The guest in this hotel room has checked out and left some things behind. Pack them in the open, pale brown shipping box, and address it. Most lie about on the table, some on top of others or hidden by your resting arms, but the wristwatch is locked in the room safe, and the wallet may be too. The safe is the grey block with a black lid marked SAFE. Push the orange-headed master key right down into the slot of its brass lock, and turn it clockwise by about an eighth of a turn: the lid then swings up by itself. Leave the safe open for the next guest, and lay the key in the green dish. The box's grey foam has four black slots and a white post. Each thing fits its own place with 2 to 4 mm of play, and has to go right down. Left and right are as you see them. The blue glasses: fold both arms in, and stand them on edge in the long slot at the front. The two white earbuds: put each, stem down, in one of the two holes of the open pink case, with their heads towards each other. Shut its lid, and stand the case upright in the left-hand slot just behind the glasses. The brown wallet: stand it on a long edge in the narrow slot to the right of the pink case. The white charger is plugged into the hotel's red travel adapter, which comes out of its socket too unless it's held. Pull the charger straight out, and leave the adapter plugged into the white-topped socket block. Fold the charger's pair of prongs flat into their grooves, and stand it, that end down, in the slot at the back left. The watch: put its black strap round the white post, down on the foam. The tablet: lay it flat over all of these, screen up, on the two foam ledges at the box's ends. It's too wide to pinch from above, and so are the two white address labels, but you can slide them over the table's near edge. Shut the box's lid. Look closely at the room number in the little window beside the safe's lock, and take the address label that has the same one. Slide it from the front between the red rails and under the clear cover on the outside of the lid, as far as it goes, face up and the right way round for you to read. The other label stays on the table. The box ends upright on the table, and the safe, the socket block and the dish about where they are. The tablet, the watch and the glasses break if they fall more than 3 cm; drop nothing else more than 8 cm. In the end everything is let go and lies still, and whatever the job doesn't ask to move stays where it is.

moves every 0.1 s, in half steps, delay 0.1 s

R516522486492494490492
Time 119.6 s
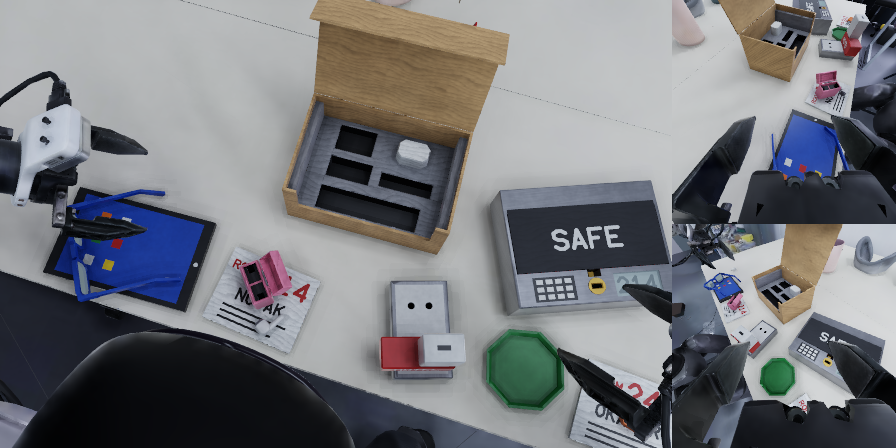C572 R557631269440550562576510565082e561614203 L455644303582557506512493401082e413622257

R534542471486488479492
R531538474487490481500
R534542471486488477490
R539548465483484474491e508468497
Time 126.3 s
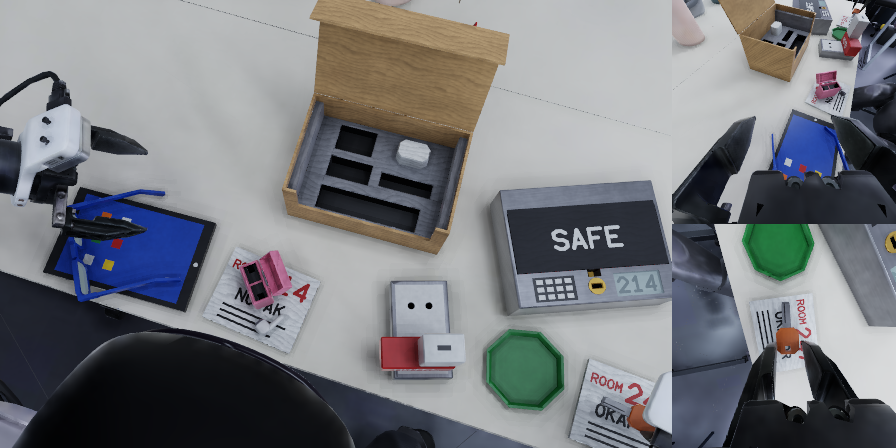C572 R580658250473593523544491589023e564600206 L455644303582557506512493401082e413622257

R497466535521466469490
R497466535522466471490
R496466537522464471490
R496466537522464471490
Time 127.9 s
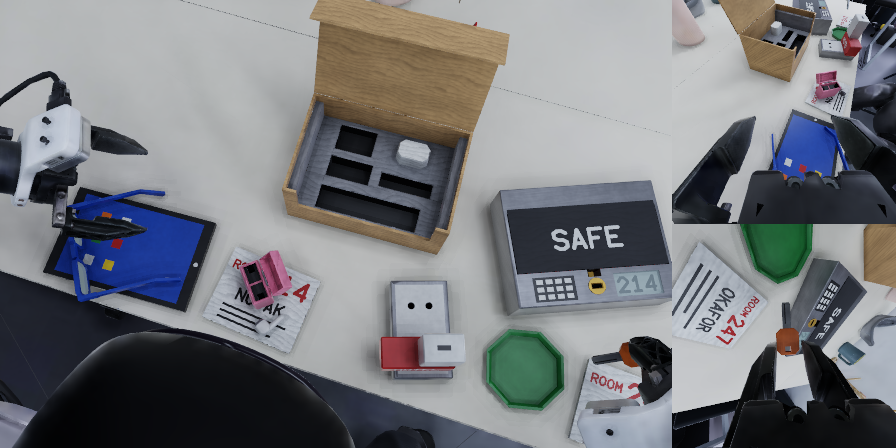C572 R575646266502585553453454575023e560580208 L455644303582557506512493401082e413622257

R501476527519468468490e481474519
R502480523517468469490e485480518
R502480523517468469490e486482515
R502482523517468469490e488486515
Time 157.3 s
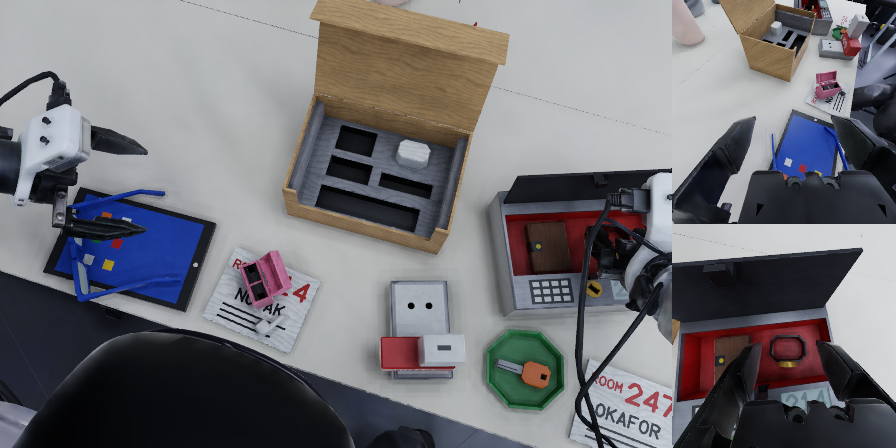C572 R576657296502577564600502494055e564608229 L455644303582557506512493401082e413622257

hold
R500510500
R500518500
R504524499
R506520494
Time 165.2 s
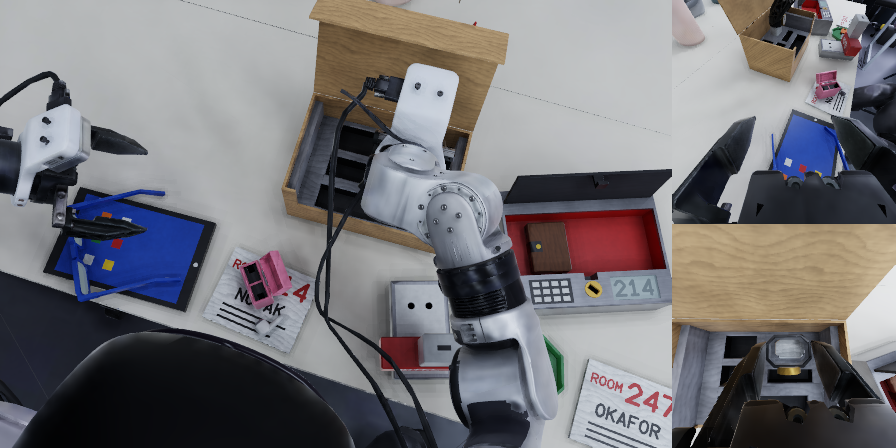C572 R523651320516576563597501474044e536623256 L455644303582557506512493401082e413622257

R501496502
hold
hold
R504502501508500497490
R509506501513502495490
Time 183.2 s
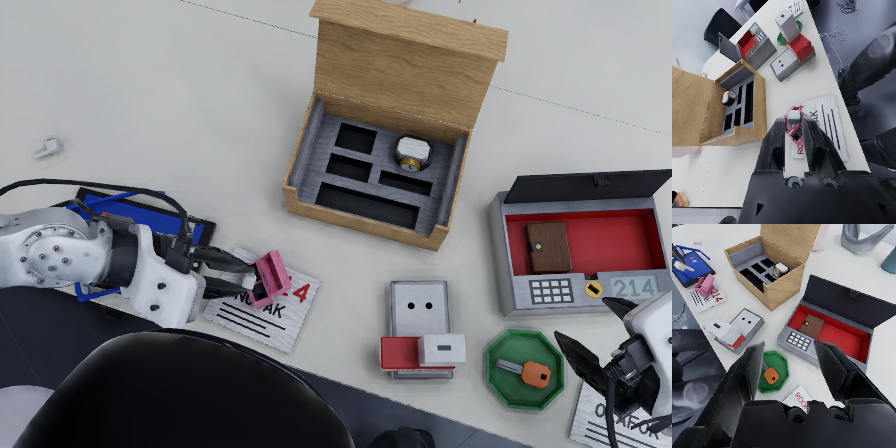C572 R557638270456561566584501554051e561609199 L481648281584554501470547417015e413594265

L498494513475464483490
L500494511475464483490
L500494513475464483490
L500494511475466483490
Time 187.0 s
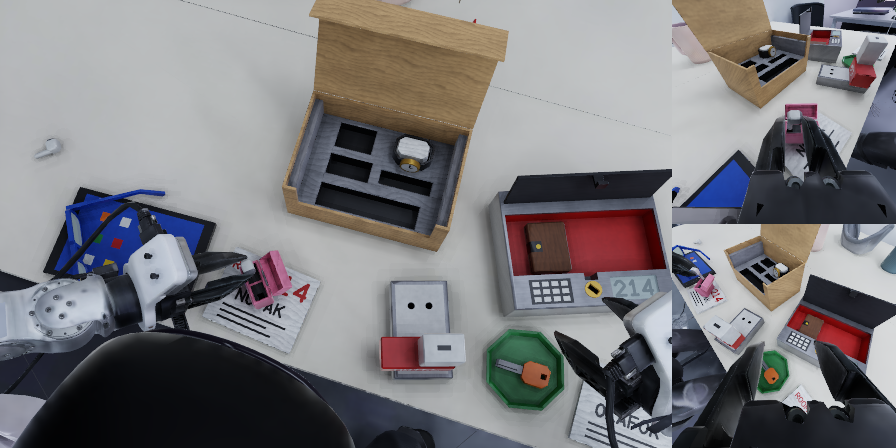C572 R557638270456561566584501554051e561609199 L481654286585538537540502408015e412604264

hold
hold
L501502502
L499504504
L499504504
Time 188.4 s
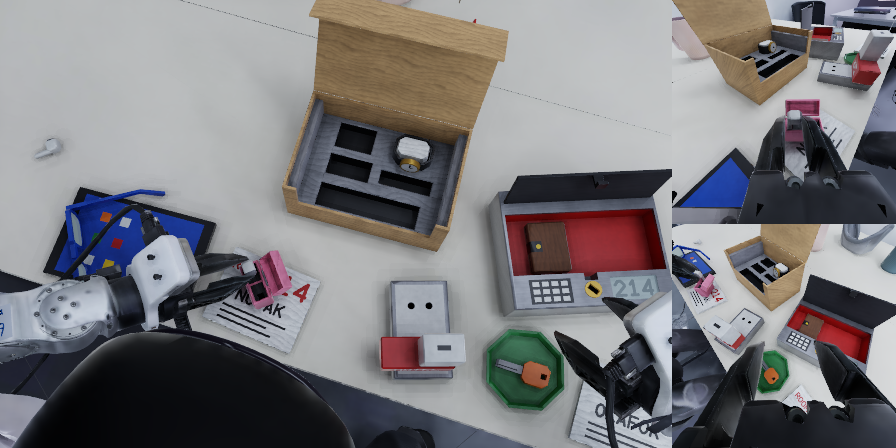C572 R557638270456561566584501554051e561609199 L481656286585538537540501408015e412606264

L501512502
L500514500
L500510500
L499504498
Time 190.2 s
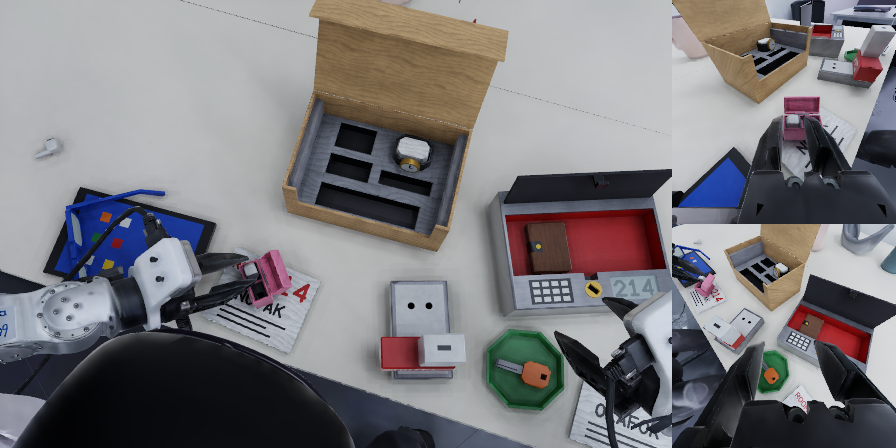C572 R557638270456561566584501554051e561609199 L480655286585538537539502408020e412604264

L476478521494498513500
L456490537490498525500
L441492544486496532500
L457496534489496523500
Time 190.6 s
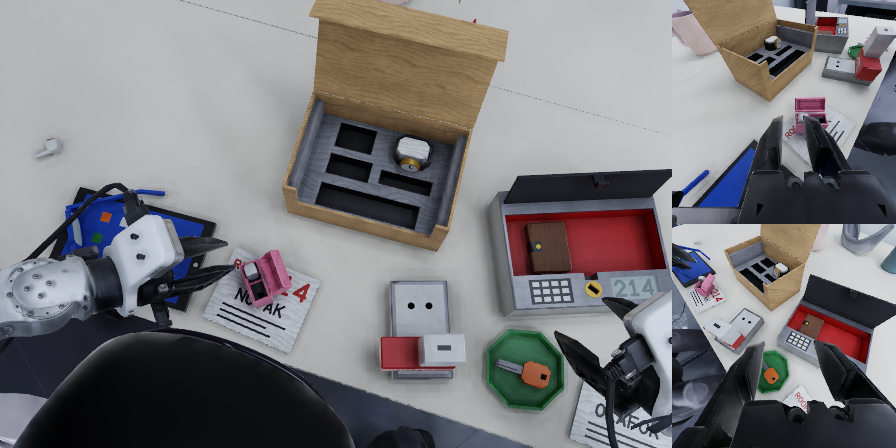C572 R557638270456561566584501554051e561609199 L475652290580549536539503408020e412596263

L456498532489496523500
L446498540489498529500
L451496541492496526500
L448500539490494527500
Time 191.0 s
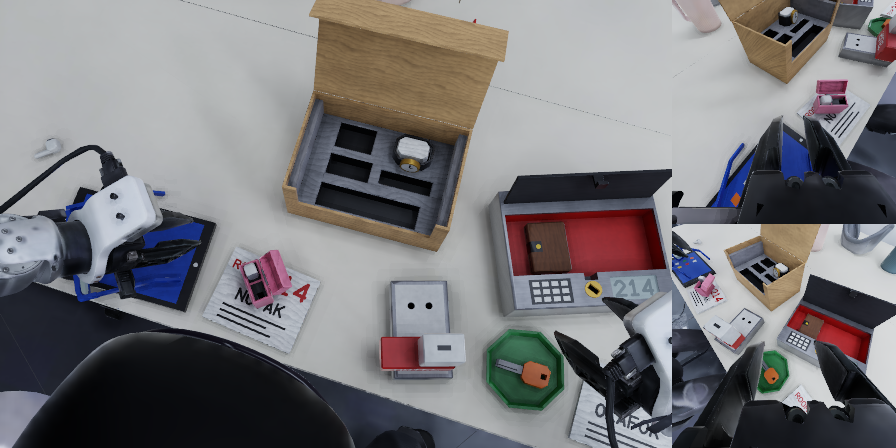C572 R557638270456561566584501554051e561609199 L466651295570563533540504408020e413588260

L439502544490494531500
L447498542492494526500
L444500545493496528500
L437500550492496532500
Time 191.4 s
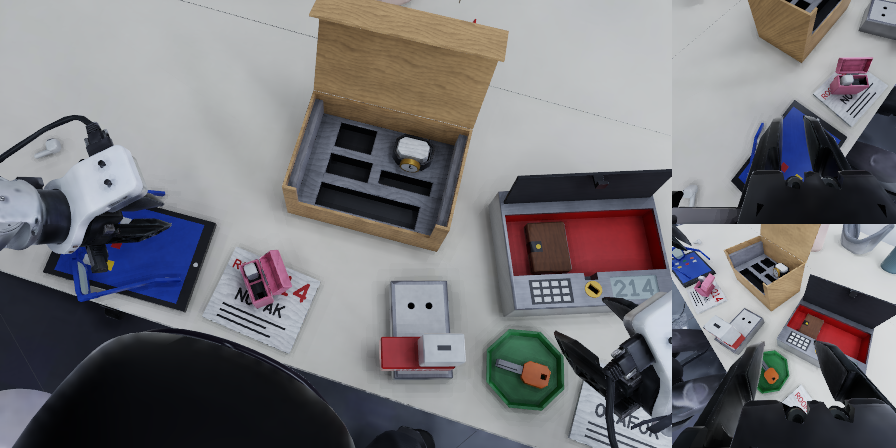C572 R557638270456561566584501554051e561609199 L458652300559576528540503408020e413586260

L446498546495496527500
L444500545493494528504
L435500550492494532500
L446498546497494527500
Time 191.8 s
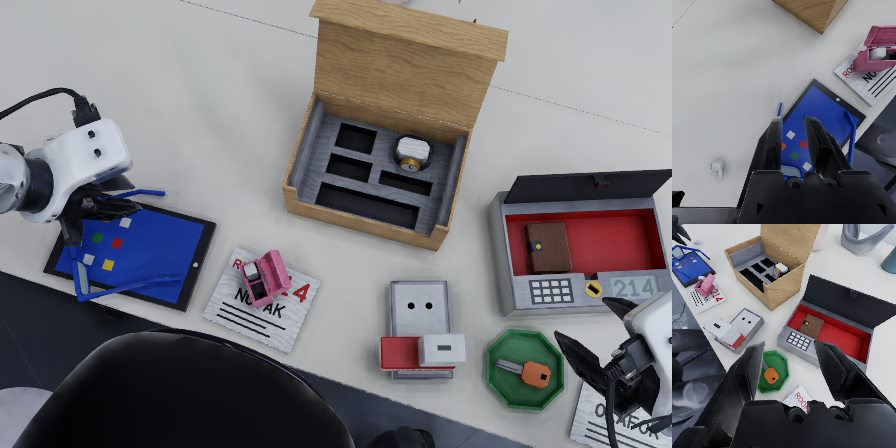C572 R557638270456561566584501554051e561609199 L448653307543587522539503408023e413589262

L439498549495494529500
L434502553494494532500
L445498549497494527500
L436500548498492530500
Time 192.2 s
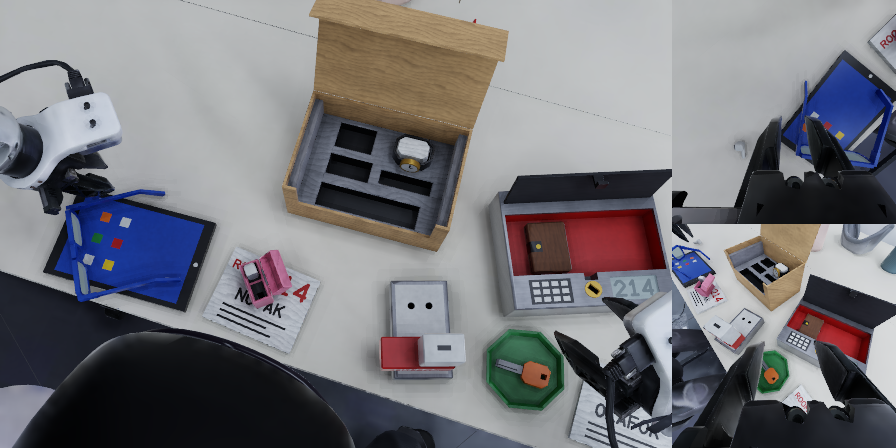C572 R557638270456561566584501554051e561609199 L440656313528595517539505408023e415594267

L430504550495494534500
L442502546497494527500
L437504539495492527500
L442504535496492525500
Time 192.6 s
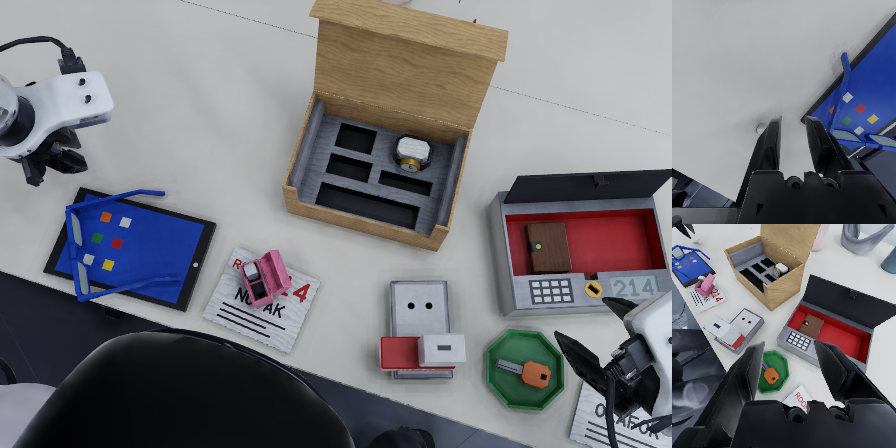C572 R557638270456561566584501554051e561609199 L432658318514598513538507408023e417599272

L447504537496494525500
L453500529498494520500
L464504523499494515500
L474506517500496511500
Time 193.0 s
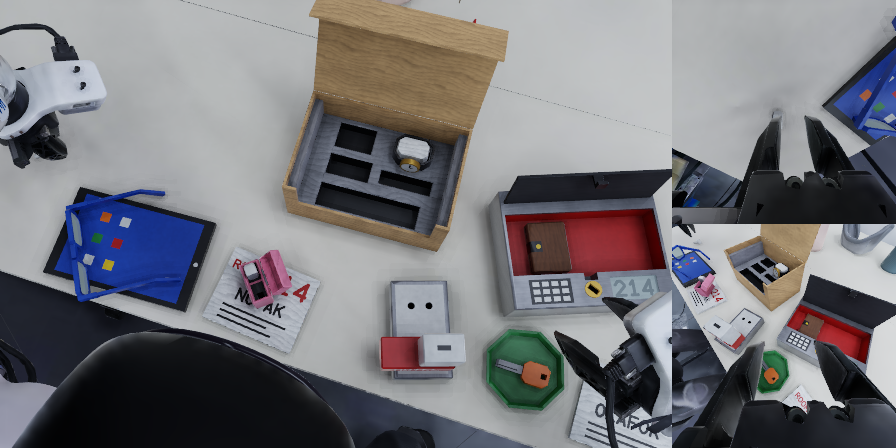C572 R557638270456561566584501554051e561609199 L424660323500600509539509408023e422603277

L481506517501496508500
L484504516502496506500
L486502515501496504500
L488502515501496504500
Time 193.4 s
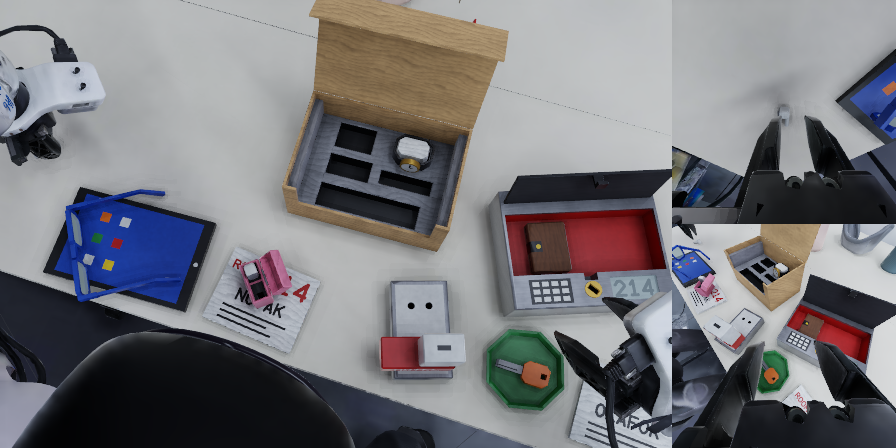C572 R557638270456561566584501554051e561609199 L422663324496600508538509408023e424605279

L486502515504496505500
L490500514503496503500
L494494513
L497492510
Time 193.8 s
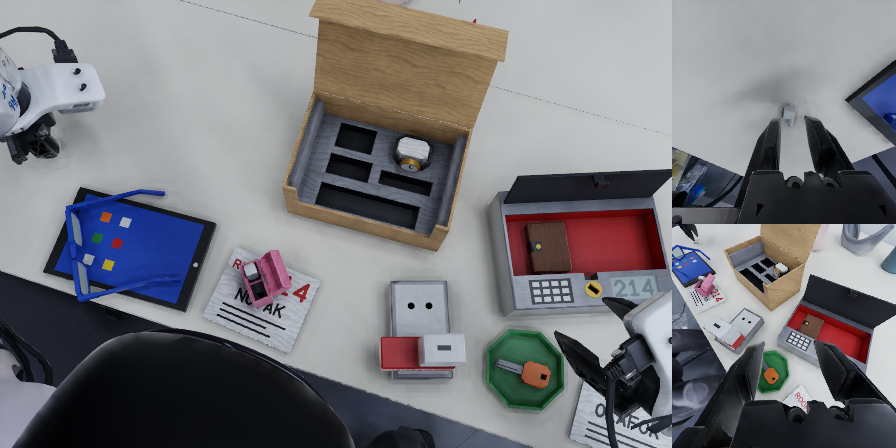C572 R557638270456561566584501554051e561609199 L420665325493600507539509408023e426606280

L498490507
L501492508
L500492506
L498492507
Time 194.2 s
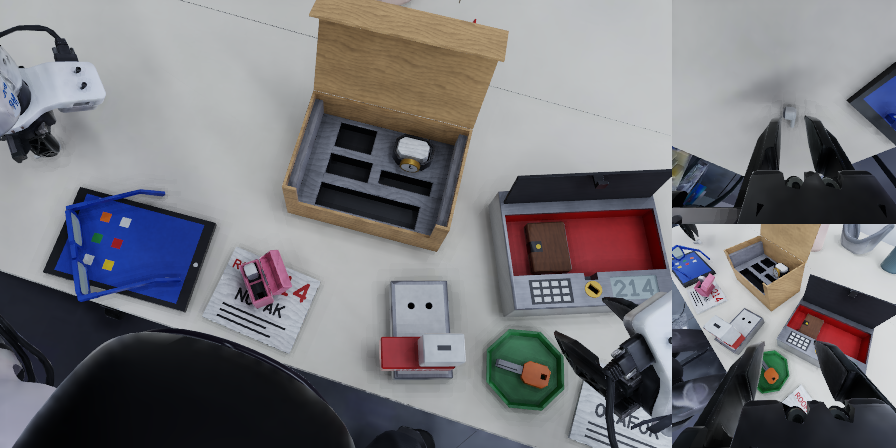C572 R557638270456561566584501554051e561609199 L420664326493600507539509408023e426606280

L501496504
L499496503
hold
hold
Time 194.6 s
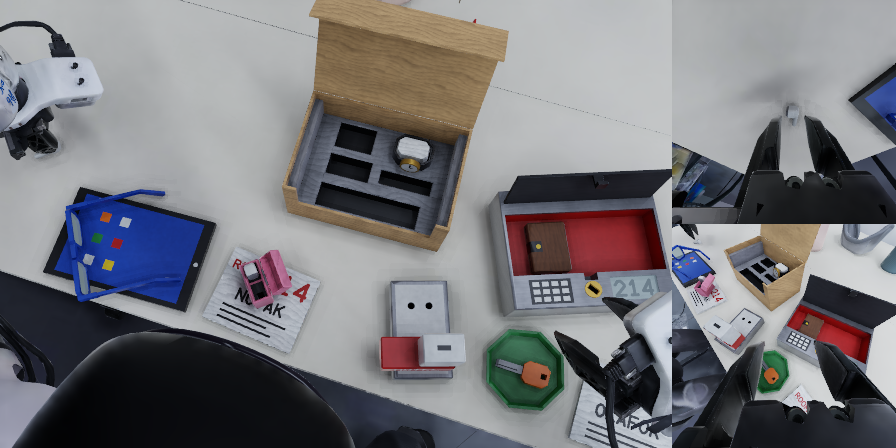C572 R557638270456561566584501554051e561609199 L420664326493599508539510409023e427606280

L499500503501510502500
L495500504501518502500
L492504503501516502500
L492508501501508502500
L495514498
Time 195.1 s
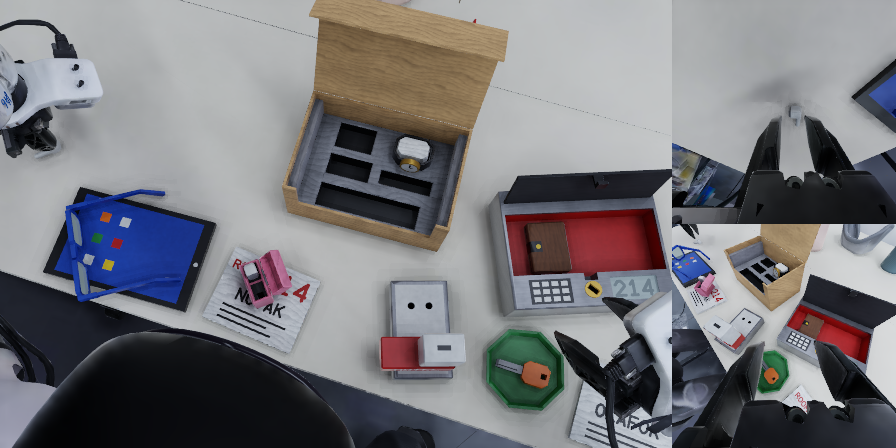C572 R557638270456561566584501554051e561609199 L420664327494599510533511406023e427606280

L497518497
L499522498
L499522498
L497518497
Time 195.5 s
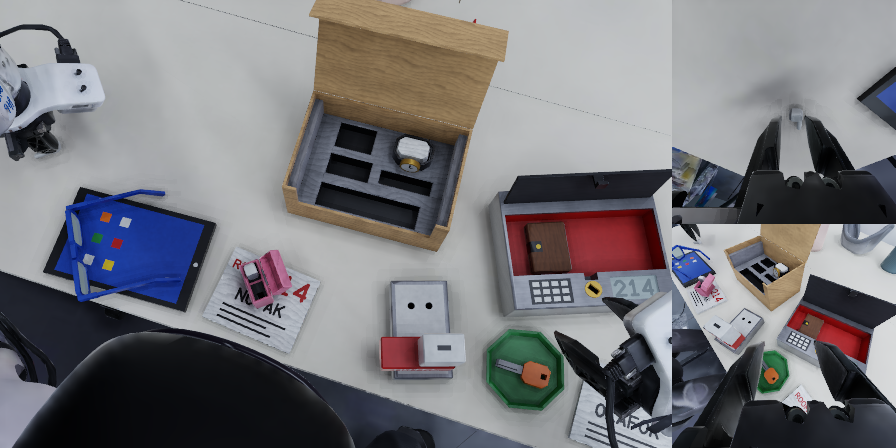C572 R557638270456561566584501554051e561609199 L420666327494599510532511406023e427607281

L497512497
L499510496
L499510496
L499508496
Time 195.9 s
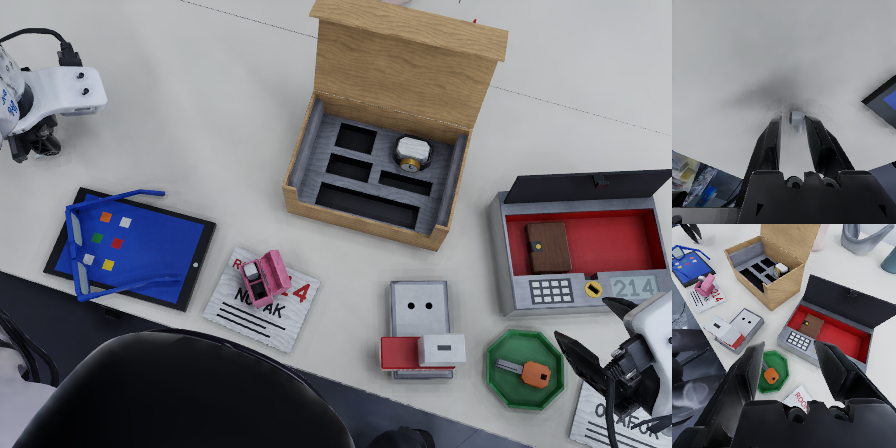C572 R557638270456561566584501554051e561609199 L419667327493599510532512406023e428608281

L499506496498500501477
L499506496498500501477
L499506496498500501486
L499504496498500501486
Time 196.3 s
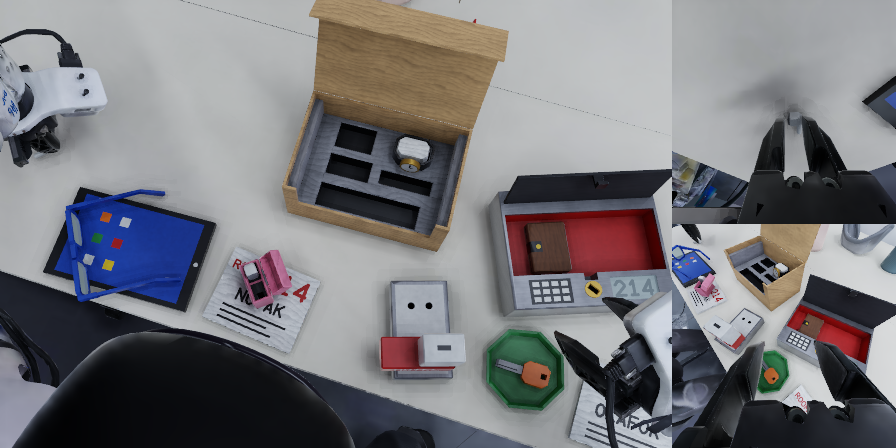C572 R557638270456561566584501554051e561609199 L419668327493599510532512406015e428608281

L501504496498500501486
L501504497
L501504497
L499504498
L501504497
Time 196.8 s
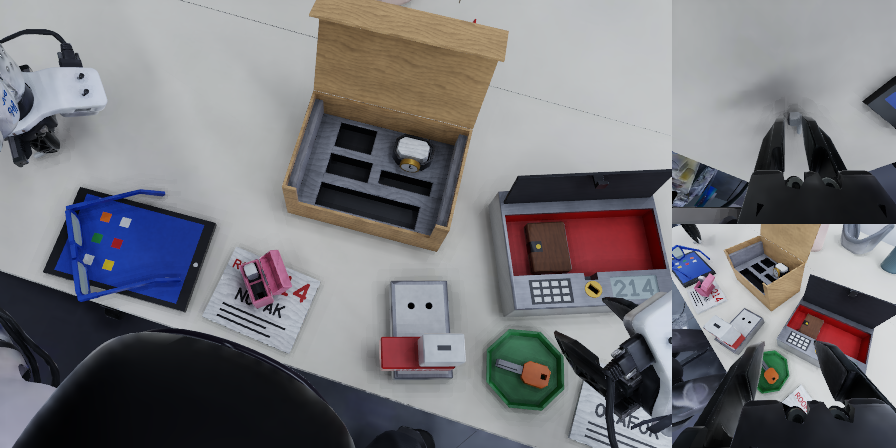C572 R557638270456561566584501554051e561609199 L419668327493599510532511406015e428608281

L499504496
L501504496
L499504498
L497504497
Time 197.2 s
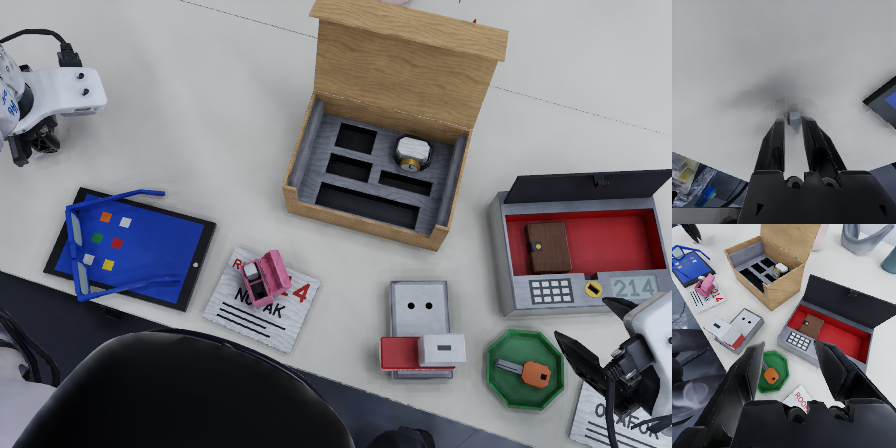C572 R557638270456561566584501554051e561609199 L419668327493599510532511406015e428608281

L499504496
L501504497
L499504496
L497504497
L499504496
L497504497
L499504496
L497504497
L499504496
L497504497
L499504498
L499504496
L499480496
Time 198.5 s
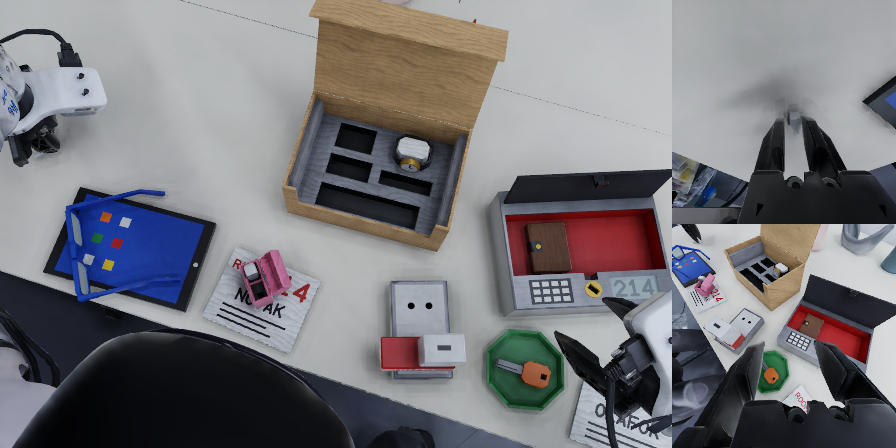C572 R557638270456561566584501554051e561609199 L419668327493599510532511406015e428608281

L501454496
L513450489501500491490
L525456487507500485490
L550462474511500471490
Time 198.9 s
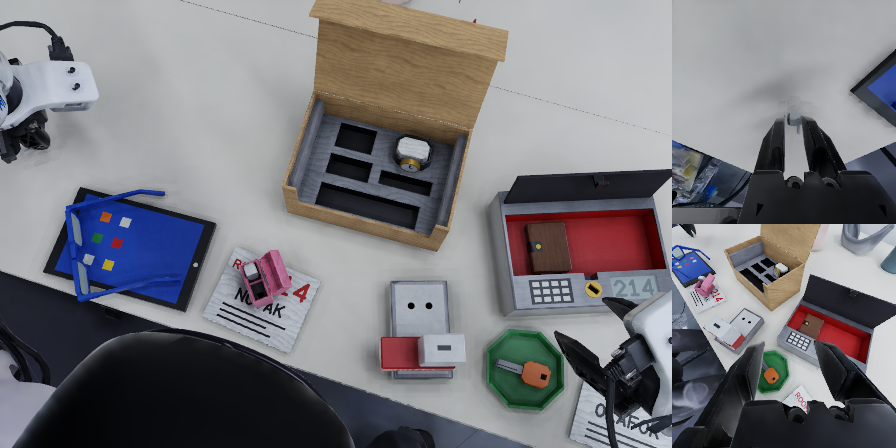C572 R557638270456561566584501554051e561609199 L419662325494599509532511406015e424604279

L565458469515500465490
L559466480513502470490
L563462480513502470490
L564456476515500465490
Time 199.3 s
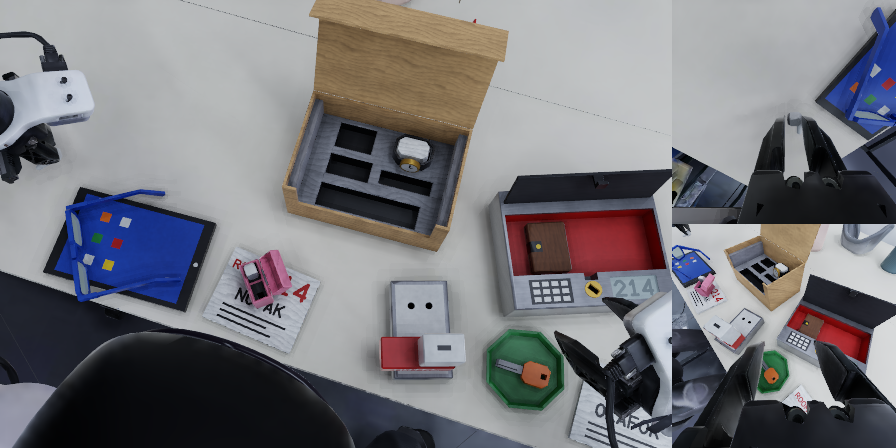C572 R557638270456561566584501554051e561609199 L426658319509599514534510407015e417598271

L552460478514500472490
L564462476514502468490
L569458474518502462490
L552466478515500469490
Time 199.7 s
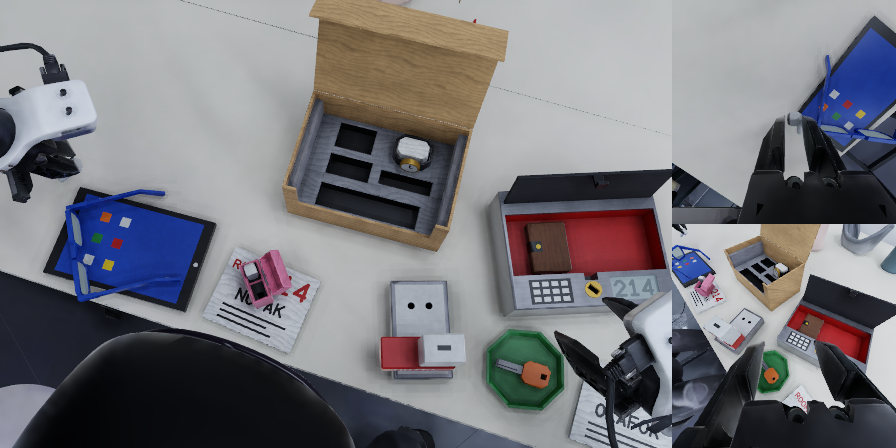C572 R557638270456561566584501554051e561609199 L434653314524595520537511408015e414592265

L564468476513502466490
L566468471515500465490
L547472477512500473490
L556476472512500468490
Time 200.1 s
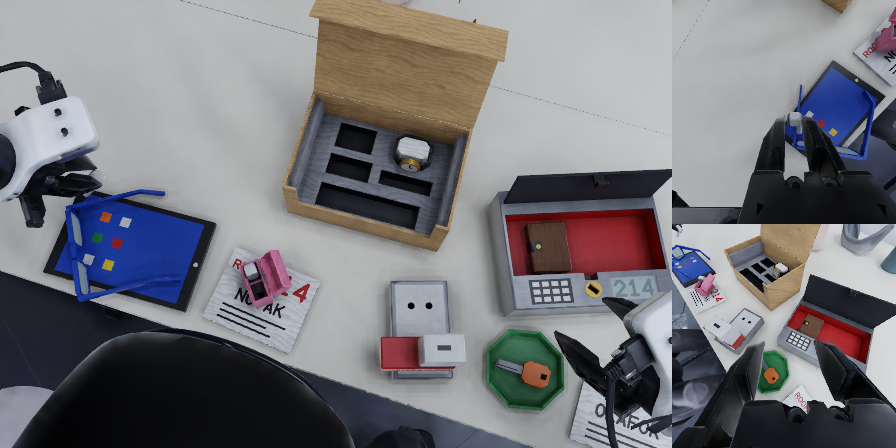C572 R557638270456561566584501554051e561609199 L443648308541587527539511408015e414584259

L559474469515500465490
L570474457517500458490
L575476455518500455490
L573480453518498455490
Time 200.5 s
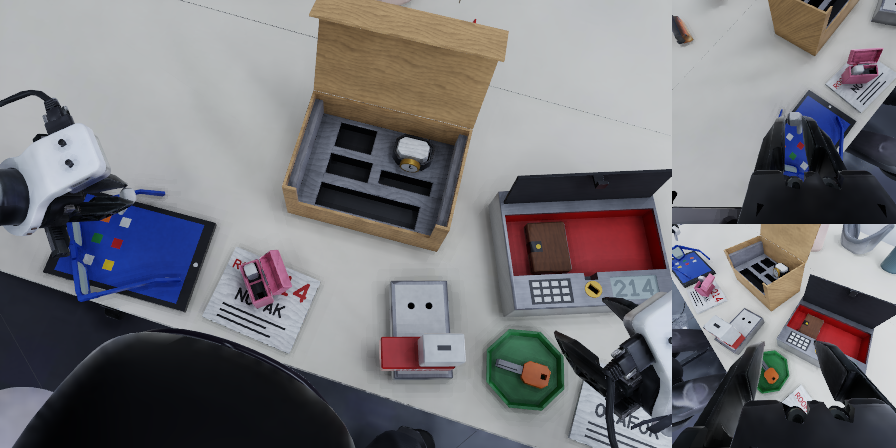C572 R557638270456561566584501554051e561609199 L454645301560572535541510409015e414581256

L570482452517498458490
L570488452517500458490
L571492450517502458490
L571496448517502458490
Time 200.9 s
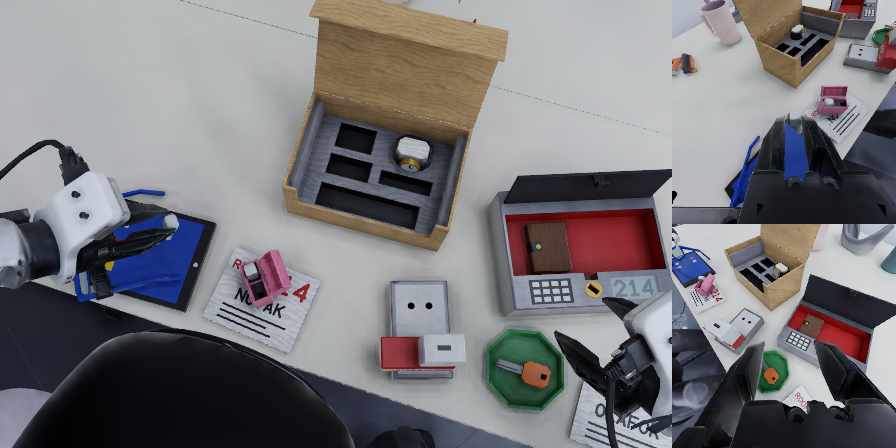C572 R557638270456561566584501554051e561609199 L464644294572555542545509411015e413583257

L565496450518500460490
L544496463512502473490
L534496471511502477490
L531500474510500480490
